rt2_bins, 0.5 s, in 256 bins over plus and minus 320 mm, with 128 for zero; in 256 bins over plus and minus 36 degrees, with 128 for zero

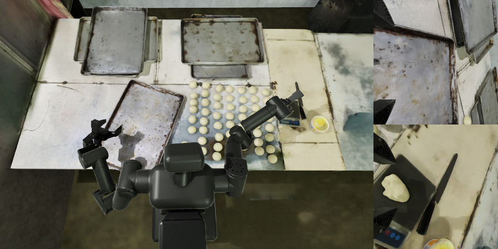R 504 -715 110, 36 -58 -73, -85 -53 0, 71. L 375 440 128, 76 -30 -57, -37 -93 0, 108. Camera -33 -8 1274, 33 -1 -95, 0 -100 1

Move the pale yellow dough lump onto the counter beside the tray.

0 131 126 123 128 127 85 100 128 128 128 128 128 128 0
